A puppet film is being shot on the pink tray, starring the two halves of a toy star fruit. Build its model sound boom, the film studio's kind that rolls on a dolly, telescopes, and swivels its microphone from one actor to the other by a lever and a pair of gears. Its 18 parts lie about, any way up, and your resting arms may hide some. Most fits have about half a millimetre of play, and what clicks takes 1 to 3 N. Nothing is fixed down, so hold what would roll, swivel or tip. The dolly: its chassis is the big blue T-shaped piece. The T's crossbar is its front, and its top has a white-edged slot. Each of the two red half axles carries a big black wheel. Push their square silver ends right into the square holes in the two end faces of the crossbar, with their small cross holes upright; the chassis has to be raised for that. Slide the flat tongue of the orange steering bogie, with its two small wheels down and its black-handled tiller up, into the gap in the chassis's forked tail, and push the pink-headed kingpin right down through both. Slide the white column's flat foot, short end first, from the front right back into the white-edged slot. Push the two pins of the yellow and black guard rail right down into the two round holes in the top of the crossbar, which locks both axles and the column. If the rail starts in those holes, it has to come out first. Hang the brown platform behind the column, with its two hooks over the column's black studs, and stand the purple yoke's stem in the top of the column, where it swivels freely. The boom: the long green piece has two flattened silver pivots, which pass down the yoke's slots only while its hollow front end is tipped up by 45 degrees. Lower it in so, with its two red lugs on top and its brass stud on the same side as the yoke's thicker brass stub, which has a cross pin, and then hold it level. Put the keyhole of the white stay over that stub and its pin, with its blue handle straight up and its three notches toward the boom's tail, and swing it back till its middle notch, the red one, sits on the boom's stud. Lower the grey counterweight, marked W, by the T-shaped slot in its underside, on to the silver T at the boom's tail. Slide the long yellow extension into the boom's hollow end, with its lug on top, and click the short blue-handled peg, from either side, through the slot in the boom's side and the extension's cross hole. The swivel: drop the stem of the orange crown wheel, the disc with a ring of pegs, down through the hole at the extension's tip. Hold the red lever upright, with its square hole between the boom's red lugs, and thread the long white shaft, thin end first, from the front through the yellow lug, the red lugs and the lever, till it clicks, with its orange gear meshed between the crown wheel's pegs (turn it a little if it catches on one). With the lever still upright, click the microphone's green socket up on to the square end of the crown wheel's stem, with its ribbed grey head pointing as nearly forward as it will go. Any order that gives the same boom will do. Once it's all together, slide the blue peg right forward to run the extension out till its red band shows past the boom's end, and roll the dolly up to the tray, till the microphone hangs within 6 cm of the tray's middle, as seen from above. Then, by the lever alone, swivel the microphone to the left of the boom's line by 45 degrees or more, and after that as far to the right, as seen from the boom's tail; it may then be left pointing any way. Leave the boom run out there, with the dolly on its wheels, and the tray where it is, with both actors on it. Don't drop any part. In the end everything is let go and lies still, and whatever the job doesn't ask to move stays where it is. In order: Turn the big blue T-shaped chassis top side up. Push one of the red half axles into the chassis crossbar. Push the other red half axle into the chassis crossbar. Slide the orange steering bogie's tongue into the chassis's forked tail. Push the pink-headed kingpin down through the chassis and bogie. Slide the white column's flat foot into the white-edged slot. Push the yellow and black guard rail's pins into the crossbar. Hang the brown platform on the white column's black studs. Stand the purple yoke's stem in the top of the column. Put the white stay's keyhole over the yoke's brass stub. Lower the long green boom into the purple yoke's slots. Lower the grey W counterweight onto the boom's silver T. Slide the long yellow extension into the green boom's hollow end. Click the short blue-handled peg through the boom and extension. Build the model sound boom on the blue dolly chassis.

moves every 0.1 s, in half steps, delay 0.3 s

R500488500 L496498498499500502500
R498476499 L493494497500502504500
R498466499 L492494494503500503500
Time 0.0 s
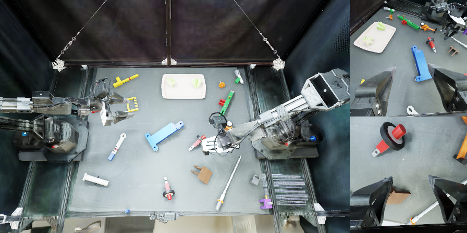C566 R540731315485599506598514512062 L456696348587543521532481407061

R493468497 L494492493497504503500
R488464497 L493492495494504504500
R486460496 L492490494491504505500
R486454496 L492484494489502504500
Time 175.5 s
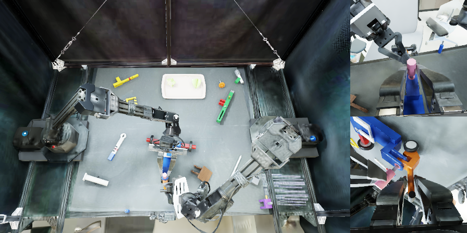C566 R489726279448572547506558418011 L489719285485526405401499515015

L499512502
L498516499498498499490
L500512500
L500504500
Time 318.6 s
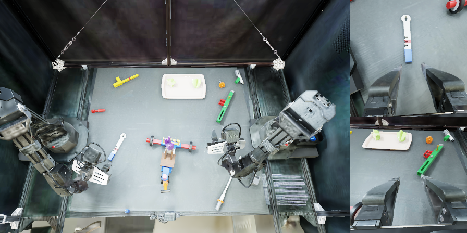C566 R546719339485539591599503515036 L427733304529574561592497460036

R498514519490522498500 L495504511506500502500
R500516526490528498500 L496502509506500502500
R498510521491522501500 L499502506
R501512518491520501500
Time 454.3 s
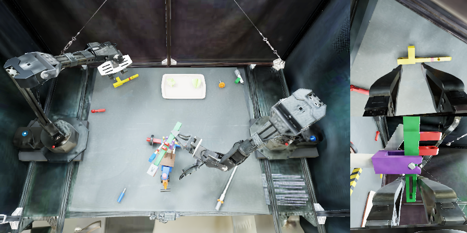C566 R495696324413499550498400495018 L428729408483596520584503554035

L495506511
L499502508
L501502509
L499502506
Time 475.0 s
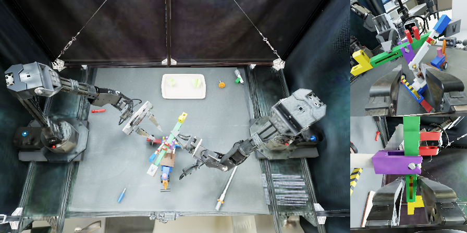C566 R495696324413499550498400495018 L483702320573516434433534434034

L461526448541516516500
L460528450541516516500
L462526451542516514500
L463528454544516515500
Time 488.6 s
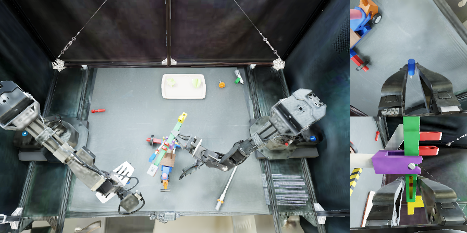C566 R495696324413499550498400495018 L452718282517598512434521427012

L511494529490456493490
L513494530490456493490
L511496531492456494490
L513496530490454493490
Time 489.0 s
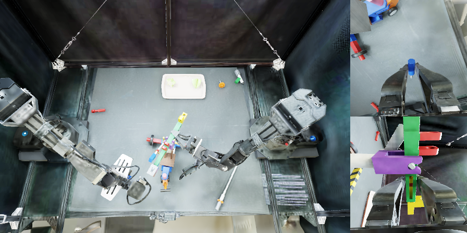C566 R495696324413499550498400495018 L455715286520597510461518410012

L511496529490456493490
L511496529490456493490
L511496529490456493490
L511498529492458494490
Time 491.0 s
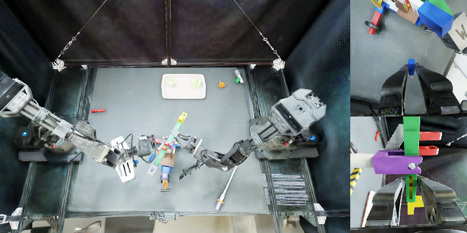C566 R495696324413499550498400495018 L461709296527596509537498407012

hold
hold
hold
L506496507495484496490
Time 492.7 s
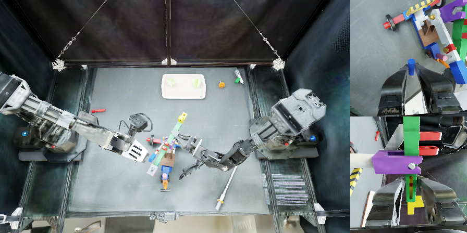C566 R495696324413499550498400495018 L466706304531595510583478449012

L515482520485458489490
L517478521485460489490
L516482522487460490490
L517480521485458489490
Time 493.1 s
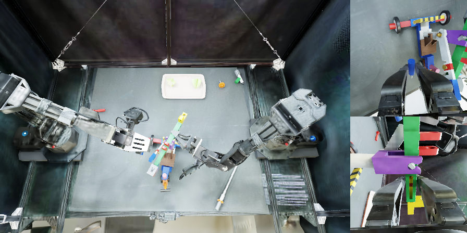C566 R495696324413499550498400495018 L468705309532594511593471478012

L520478519485458489490
L519478521485458489490
L521478522485460489490
L519480521485460489490
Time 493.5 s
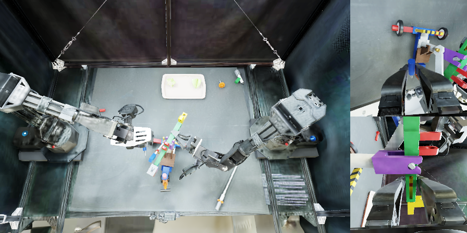C566 R495696324413499550498400495018 L470704313532594512594467506012

L521480522485460489490
L520480519485458489490
L520480519485458489490
L520482519485460489490
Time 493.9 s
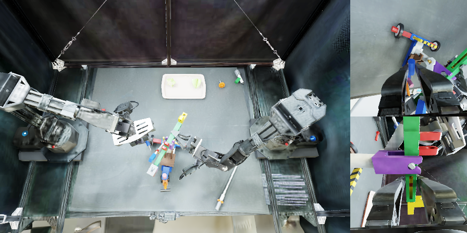C566 R495696324413499550498400495018 L472703317533593513588464530012

L522484520485460489490
L523484523485460489490
L524486521485460489490
L524486519485460489490
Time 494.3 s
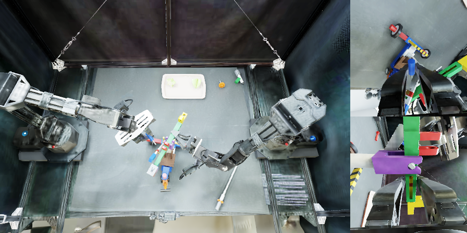C566 R495696324413499550498400495018 L475701321535593514573464558012

L525486517489468491490
L523488518492478494490
L522486514493484495490
L523488508495490496490
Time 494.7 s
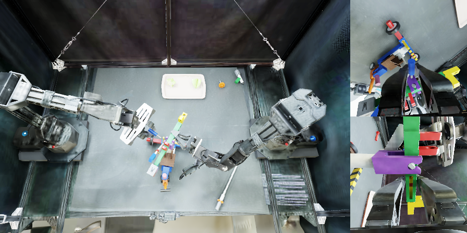C566 R495696324413499550498400495018 L478700325536592515553466578012

L522490501
L522492494
L520492493
L518492493
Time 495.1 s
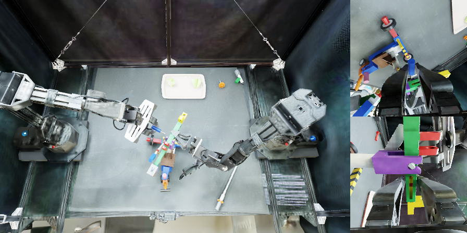C566 R495696324413499550498400495018 L482699327537592516545468583012

L514490493
L509490493
L507490494
L504492495
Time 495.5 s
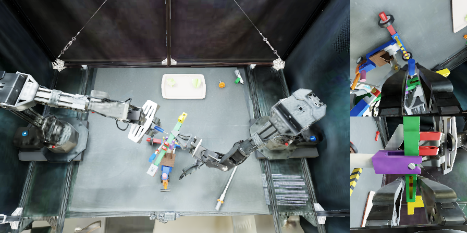C566 R495696324413499550498400495018 L484699327537591516544468584012

L505492493
L504494495
L502496496
L502496496
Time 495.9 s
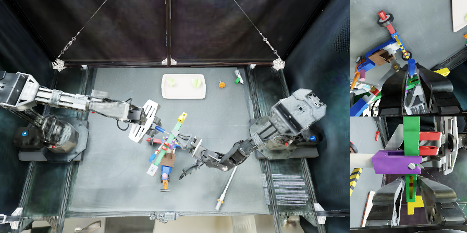C566 R495696324413499550498400495018 L485699327537591516544468584012

hold
hold
hold
hold
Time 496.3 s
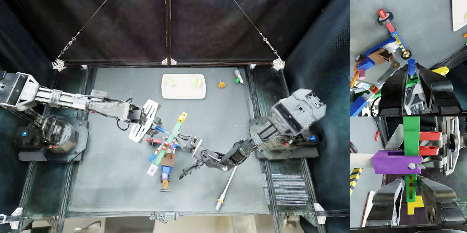C566 R495696324413499550498400495018 L485698327538591515544468584012

L499504497500502500490
L501504498500504500490
L501504498
L501504498
L502504496
L504504495
L506500496
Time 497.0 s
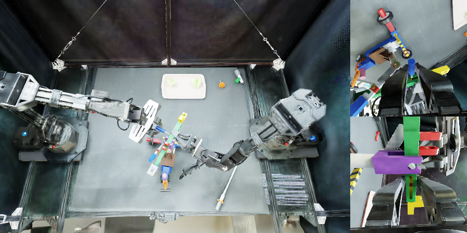C566 R495696324413499550498400495018 L485698327538591515545468583012

L505500498
L503498497
L503498497
L505500498
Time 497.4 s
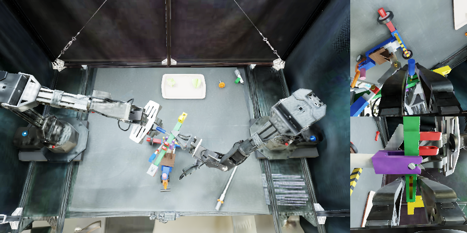C566 R495696324413499550498400495018 L486698326538591515545468583012

L505498498
L505500498
L504500495
L509498493
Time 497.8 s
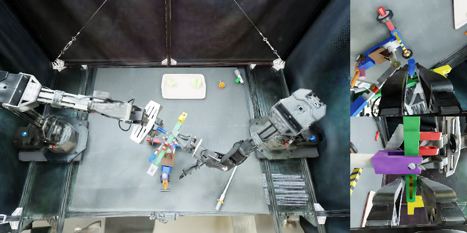C566 R495696324413499550498400495018 L486698326538591515545468583012

L514500488
L513500490
L508502492
L504502495
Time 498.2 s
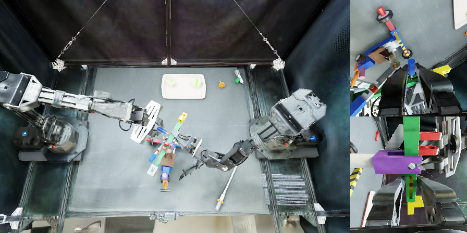C566 R496696324413499550498400495018 L487698326537592515545468583012

R498500504 L504502495
L504502495
L504502495
L504502495
L504502495
L504502495
L504502495
L504502495
L504502495
L504502495
L496502498
L489502504
L488502503
L484502506
L482502507
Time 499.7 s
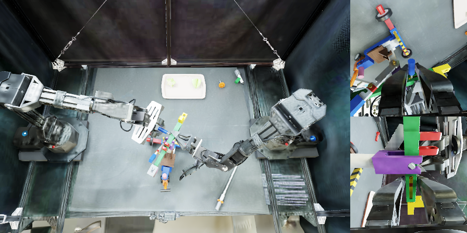C566 R495696324413499549498400495018 L488698326537591515545468583012

L478502510
R502498496 L479502513
R502500496 L486500512
R501500494 L492500509
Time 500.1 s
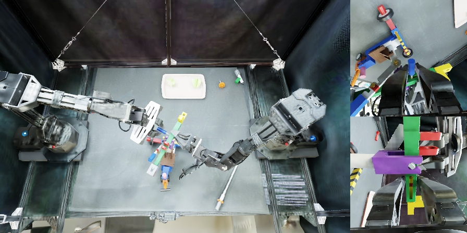C566 R495696325413499550498400495018 L486698325538591514546468583012

R500500496 L497500507
L500500504
hold
L501498503
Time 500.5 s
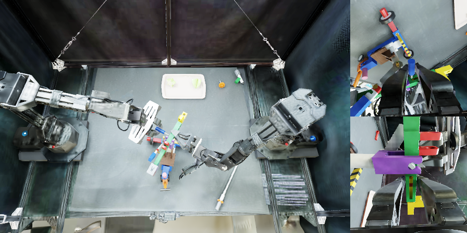C566 R495696325413499550498400495018 L485699326538591514546468583012

R502500496 L500500504
L501496503
hold
hold
hold
L500498504
L500496504
L498500504
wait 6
L499498502499498502490
L498496504
L499496502
L502496501
hold
hold
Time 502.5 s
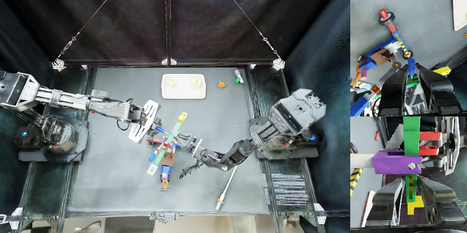C566 R495696324413499550498400495018 L485698327537592515545468583012

L502496501
hold
hold
hold
hold
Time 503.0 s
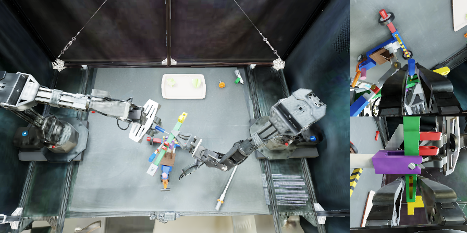C566 R495696324413499550498400495018 L485698327537592515545468584012

L499502497
L500502496
L501502494
L502502494
L505502493
L505504493
L504504491
L506504492
L505508493
L506510492
L504508491
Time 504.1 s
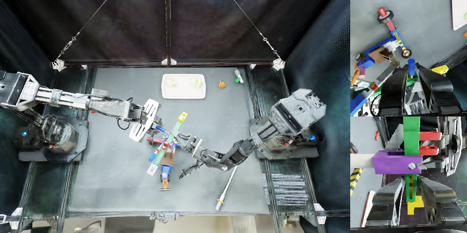C566 R495696324413499550498400495018 L486697327538591515544468584012

L504508491
L505506489
L505510489
L509510489
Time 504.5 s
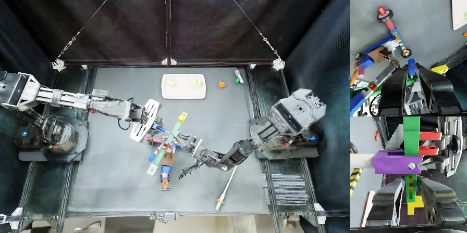C566 R495696324413499550498400495018 L486697327538591515544468584012

L513510486
L511510485
L507506488
L503506488
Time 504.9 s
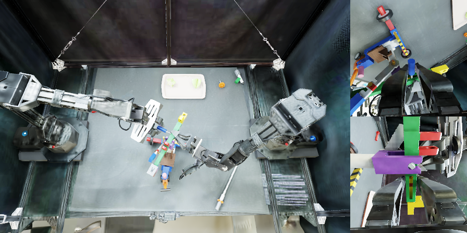C566 R495696324413499550498400495018 L487697327537592515544469584012

L502504490
L503504488
L503504488
L502504490
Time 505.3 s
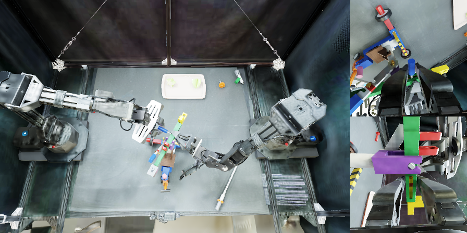C566 R495696324413499549498400495018 L488698326537592515544469584012

L502506494
L503504493
L501504494
L502500494
L501502494
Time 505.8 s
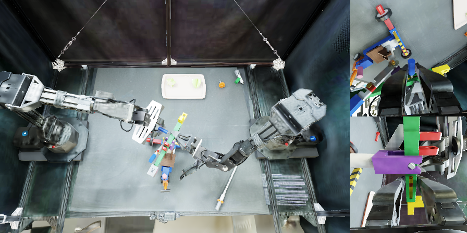C566 R495696324413499549498400495018 L488698326537592515544468584012

L502502496
L502500496
L501504494
L500502496
L500502496
L502500496
L502500496
L502500496
L493500501
L486502507
L483500508
L481500509
L478498515
L475498518
R501500492 L476498520
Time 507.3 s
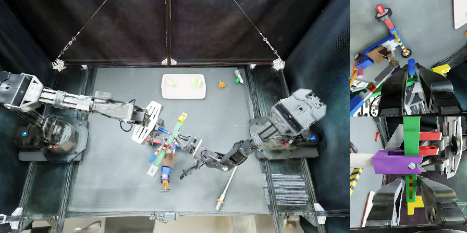C566 R495696324413499549498400495018 L488698325538591515544468584012

R501500494 L479500517
R501500494 L487500516
R501500494 L493500512
R501500494 L497498512
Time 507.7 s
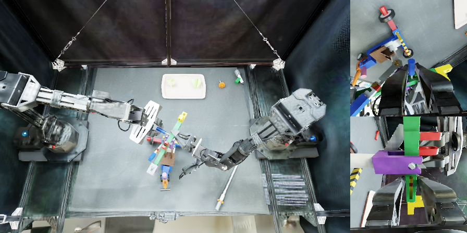C566 R495696325413499550498400494018 L486698326538591514545468583012

R500500496 L497498512
R500502496 L497496512
L497498512
R500500496 L497498512
L498498510
L498498510
L498498510
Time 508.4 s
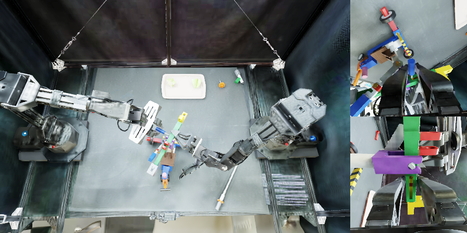C566 R495696325413499550498400495018 L485698325538592514545469583012

L499498506
L500498504
hold
hold
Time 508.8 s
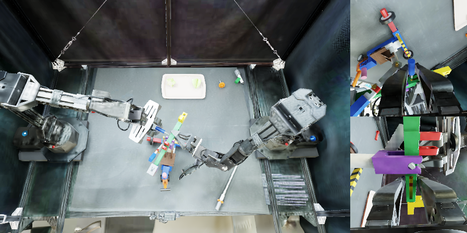C566 R495696325413499550498400495018 L485698326537592514545469584012

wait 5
L501498498
L499498497504500502490
L502498496
L503498493
L507496490
L507500490
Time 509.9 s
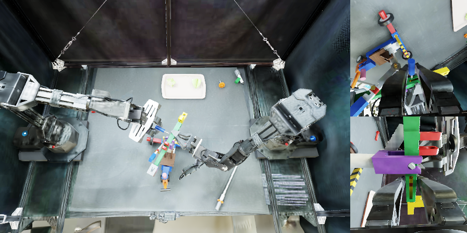C566 R495696324413499550498400495018 L485698327537592516545468583012

L507500490
L507502488
L507502488
L508504486
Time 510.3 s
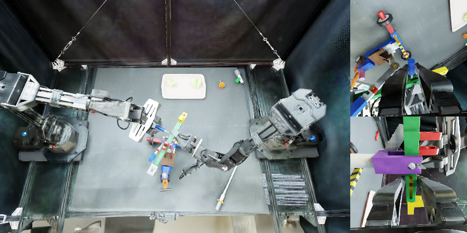C566 R495696324413499550498400495018 L485697328537592516544467583012

L507506488
L507506488
L507506488
L507508488
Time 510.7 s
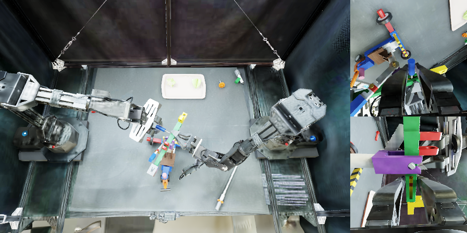C566 R495696324413499550498400495018 L486697327537591516544467583012

L511508485
L516506483
L513506484
L508504486
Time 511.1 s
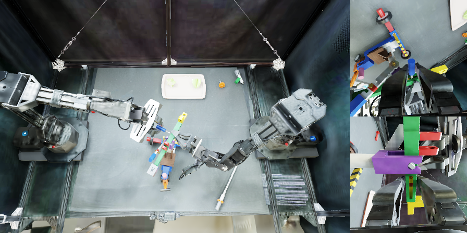C566 R495696324413499550498400495018 L486697327537591516544467583012

L507506488
L506504487
L507504488
L506504485
